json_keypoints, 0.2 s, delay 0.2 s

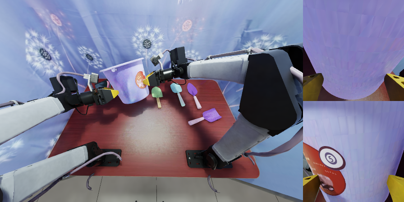R 341 39 178, -16 97 -18, 80 2 -59, 87. L 278 189 164, 46 -87 -18, -62 -46 64, 82. Camera 26 5 496, 51 1 -86, 1 -100 -1
{"right": {"points": [360.0, -77.5, 199.7, 298.1, 38.0, 209.9, 384.3, 40.0, 146.1]}, "left": {"points": [222.7, 293.5, 185.6, 246.3, 165.8, 196.6, 309.4, 212.6, 131.4]}}

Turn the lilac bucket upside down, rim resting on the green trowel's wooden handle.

{"right": {"points": [324.6, -91.1, 234.4, 268.9, 24.8, 260.3, 328.0, 24.4, 172.2]}, "left": {"points": [229.5, 268.2, 231.3, 243.6, 141.7, 258.4, 291.5, 169.1, 174.1]}}
